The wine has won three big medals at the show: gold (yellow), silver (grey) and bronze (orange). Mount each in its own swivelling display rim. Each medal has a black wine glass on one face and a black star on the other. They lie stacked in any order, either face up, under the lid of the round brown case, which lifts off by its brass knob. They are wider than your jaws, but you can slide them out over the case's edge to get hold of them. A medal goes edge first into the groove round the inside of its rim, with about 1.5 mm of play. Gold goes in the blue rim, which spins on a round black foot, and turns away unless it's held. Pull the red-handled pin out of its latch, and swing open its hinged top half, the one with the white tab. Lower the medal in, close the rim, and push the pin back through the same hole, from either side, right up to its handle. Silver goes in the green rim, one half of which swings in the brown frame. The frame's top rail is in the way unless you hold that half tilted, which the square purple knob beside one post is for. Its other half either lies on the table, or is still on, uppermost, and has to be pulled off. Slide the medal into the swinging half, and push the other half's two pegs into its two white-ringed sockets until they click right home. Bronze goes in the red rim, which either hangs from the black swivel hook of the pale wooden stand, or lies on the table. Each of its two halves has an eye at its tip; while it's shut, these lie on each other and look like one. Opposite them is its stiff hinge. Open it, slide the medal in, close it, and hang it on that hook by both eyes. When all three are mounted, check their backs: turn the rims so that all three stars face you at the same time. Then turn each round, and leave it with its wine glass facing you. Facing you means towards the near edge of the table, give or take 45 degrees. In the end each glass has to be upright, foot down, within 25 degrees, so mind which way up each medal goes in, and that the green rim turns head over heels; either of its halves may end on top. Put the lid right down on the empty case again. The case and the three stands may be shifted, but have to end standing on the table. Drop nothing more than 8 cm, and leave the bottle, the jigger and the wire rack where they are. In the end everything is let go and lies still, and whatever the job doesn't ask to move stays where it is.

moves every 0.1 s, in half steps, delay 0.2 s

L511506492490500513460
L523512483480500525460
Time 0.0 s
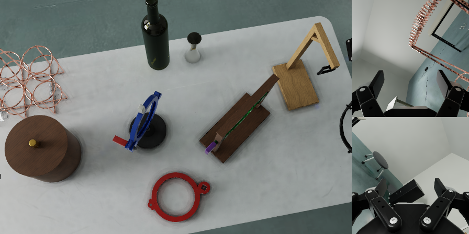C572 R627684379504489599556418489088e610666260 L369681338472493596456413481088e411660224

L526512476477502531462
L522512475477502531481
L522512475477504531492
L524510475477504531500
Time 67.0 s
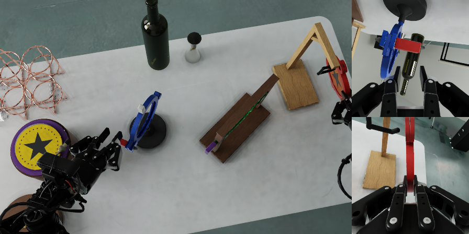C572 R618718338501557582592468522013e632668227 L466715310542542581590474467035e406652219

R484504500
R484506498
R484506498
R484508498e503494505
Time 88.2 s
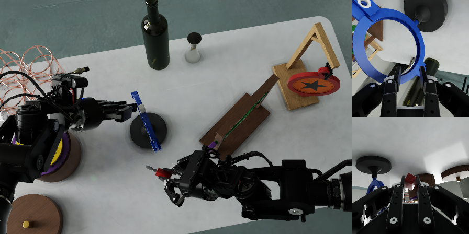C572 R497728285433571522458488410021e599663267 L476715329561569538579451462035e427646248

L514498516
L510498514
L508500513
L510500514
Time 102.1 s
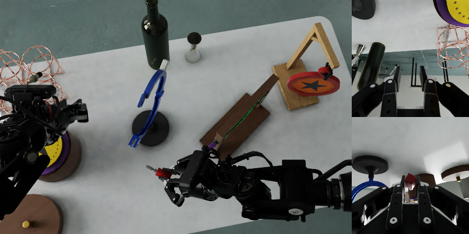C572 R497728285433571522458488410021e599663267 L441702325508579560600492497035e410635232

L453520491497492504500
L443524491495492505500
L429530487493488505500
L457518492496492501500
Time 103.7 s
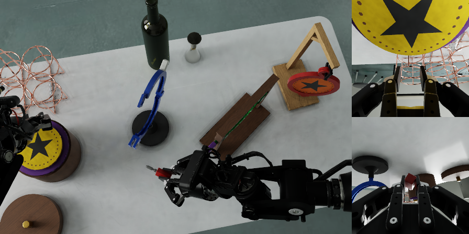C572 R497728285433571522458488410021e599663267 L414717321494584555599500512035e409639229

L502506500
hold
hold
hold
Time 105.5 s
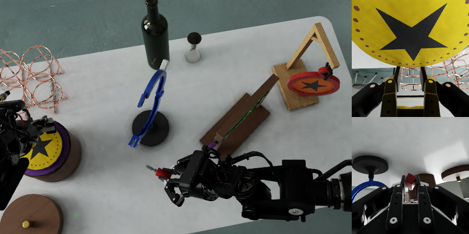C572 R497728285433571522458488410021e599663267 L415722320494584554599499512035e409641229

L499500467
L498498471
L499498478
L498500486
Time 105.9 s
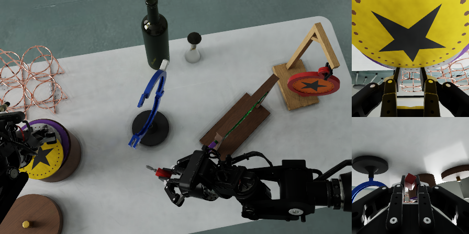C572 R497728285433571522458488410021e599663267 L415722314494584554599499512035e406639225

L498500488
L498500486
L498500484
L498500484
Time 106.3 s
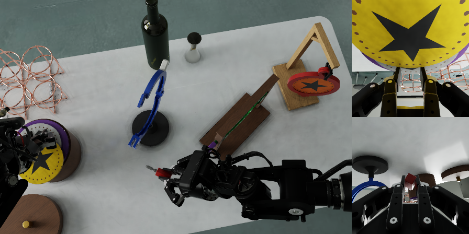C572 R497728285433571522458488410021e599663267 L416722311494584554599499512035e405639223

L498500486
L497500491
L497500495
L499500496
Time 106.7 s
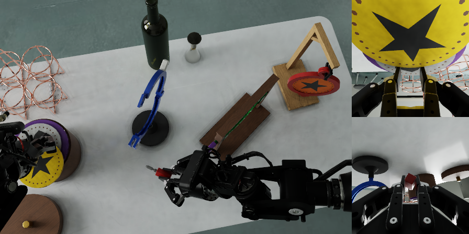C572 R497728285433571522458488410021e599663267 L416722309494584554599499512035e404638221

hold
hold
hold
hold
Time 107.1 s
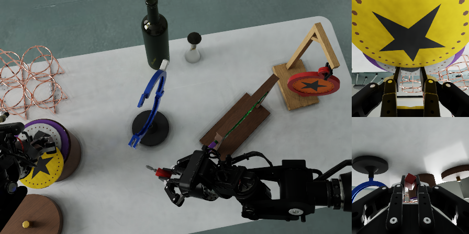C572 R497728285433571522458488410021e599663267 L416722308494584554599499512035e404638220

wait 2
L506478511506498499500
L513458522511496496500
L537462538522496491500
L554478544528496488500
L554498530520498489500
L556500529520498489500
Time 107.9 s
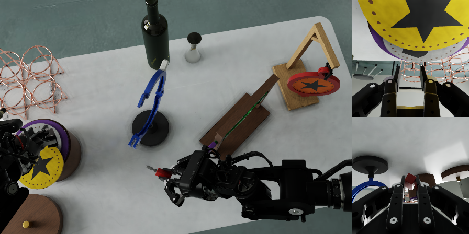C572 R497728285433571522458488410021e599663267 L420716313495578563599494516035e404638220

L565496536526496486500
L563500528520498487500
L564500522518500485500
L569494528525498481500
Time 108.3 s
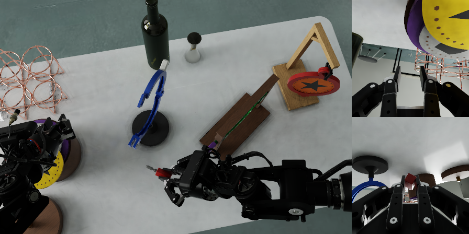C572 R497728285433571522458488410021e599663267 L430715320499566575597483517035e406643222

L560498521520498485500e515522520
L564498516519500483500e517522521
L572486521523498479500
L560492515518500485500
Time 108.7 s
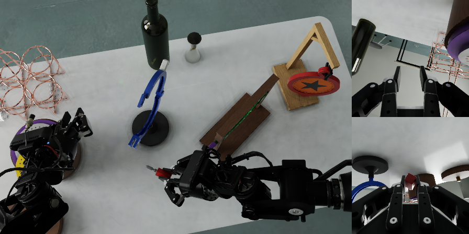C572 R497728285433571522458488410021e599663267 L441714324503554584594470516035e408649225

L564496507517500482500
L569488510522498475500
L558494505515500480500
L555492498515500480500
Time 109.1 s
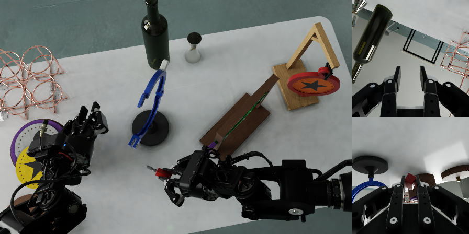C572 R497728285433571522458488410021e599663267 L452711327508540591589456512035e411655227

L563480497520498473500
L573482487519498466500e528572476
L568482478519498464500e530578462
L555490460514498462500
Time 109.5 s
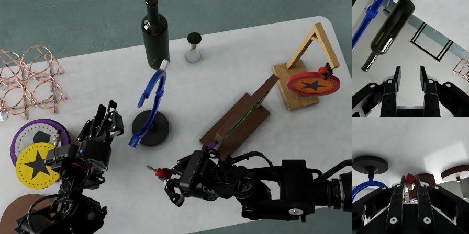C572 R497728285433571522458488410021e599663267 L464708327512525596580440506035e415664227

L548488451510498461500
L527482441508496461500
L514484431506496458500e512552409
L503498454502496476500e513540429
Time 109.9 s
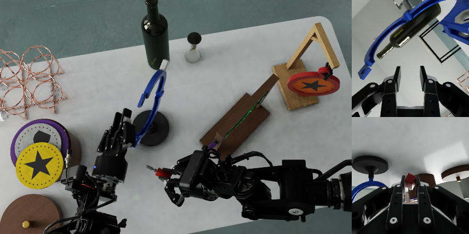C572 R497728285433571522458488410021e599663267 L473704319515511598561421500035e419675218

L491508452497496481500
L480498442500494476500
L475500438500494476500e503510415
L464506442497492479500e505506410
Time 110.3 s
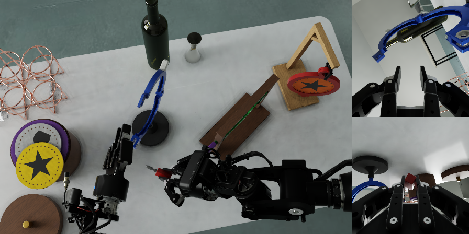C572 R497728285433571522458488410021e599663267 L473702308514507599545411500035e420682204

L456512441495492479500
L453514438495492479500
L467508461498494490500e509494437
L465512464497494491500e516494436
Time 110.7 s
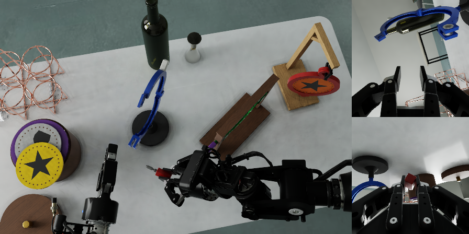C572 R497728285433571522458488410021e599663267 L466703296510506599529404503035e420682188

L454514459496492485500
L445520449496490485500
L462512468497494493500e513486451
L462518472497494493500e517490454
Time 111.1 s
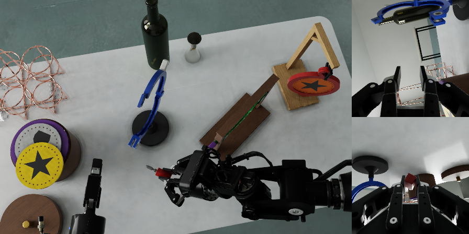C572 R497728285433571522458488410021e599663267 L457705288505507600520402506035e421679176

L450520466498490490500
L439528461496490489500
L459518474497494493500
L457520477499494496500
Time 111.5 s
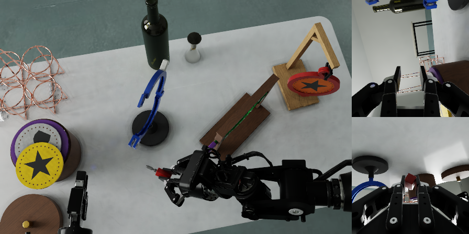C572 R497728285433571522458488410021e599663267 L448708282501509600513401508035e423676168

L445520476501492494500e514492474
L433530472497490493500e516492472
L457522479497492493500
L456522485499492496500
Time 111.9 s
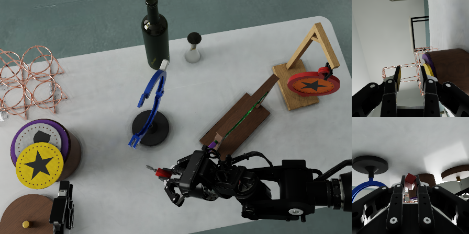C572 R497728285433571522458488410021e599663267 L438712277496510599508401510035e424673163

L446526486501490494500
L438532485501490494500e522512491
L457522490501492496500e526516490
L469518505501492496500
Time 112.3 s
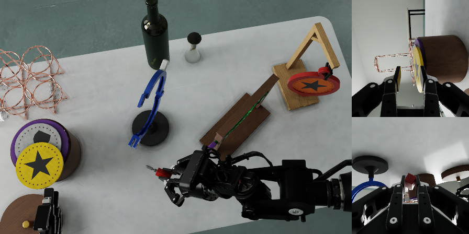C572 R497728285433571522458488410021e599663267 L427717273491511599503401511036e425672161

L475514520503496496500
L474510524
L481506519502498498500e519524509
L489502519e525524506
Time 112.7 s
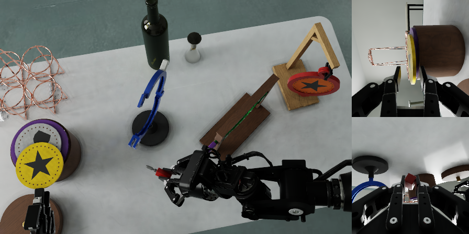C572 R497728285433571522458488410021e599663267 L421721274488511599500401511036e428676162

L497502518
L499500518
L497500518
L496500516
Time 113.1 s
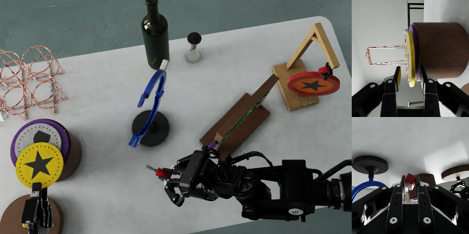C572 R497728285433571522458488410021e599663267 L419722278487511599499401511036e431679163

L498500516e515516508
L498500512e519516505
L499500506
hold
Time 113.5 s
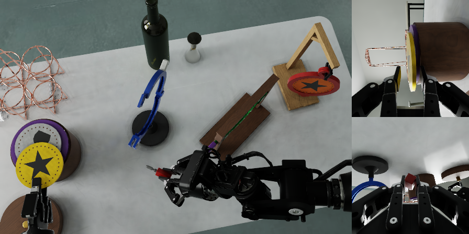C572 R497728285433571522458488410021e599663267 L419722281488510599499401510036e431681165

hold
hold
L500492502502498500464
L500486502500498500464
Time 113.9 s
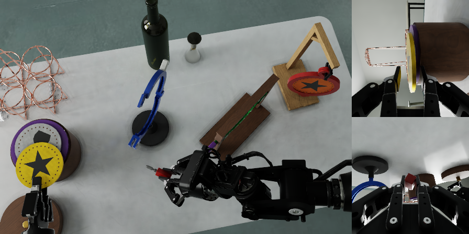C572 R497728285433571522458488410021e599663267 L419722281487510599499401510036e433682165

L500488500500500500477
L498494498500500500494
L498496500502500500494
L500496500502500500494
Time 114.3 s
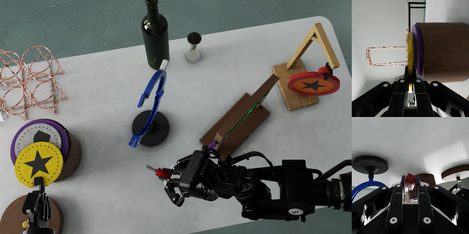C572 R497728285433571522458488410021e599663267 L419721281487510599499401510007e433681165

hold
hold
hold
L501474490
